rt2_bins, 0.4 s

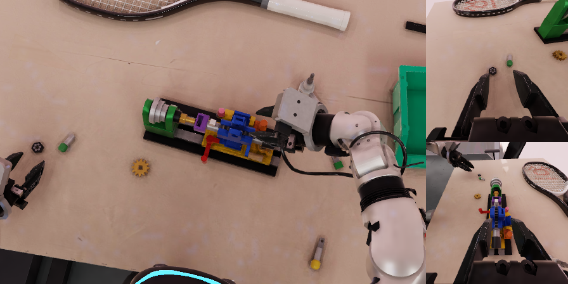R 355 -35 127, 7 85 -52, 100 -7 2, 32. L 229 338 50, 86 -19 -47, -21 -98 1, 40. Camera 81 -19 936, 27 6 -96, 22 -98 0

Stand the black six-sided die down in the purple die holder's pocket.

0 128 128 128 128 128 128 152 128 134 124 128 128 136 128
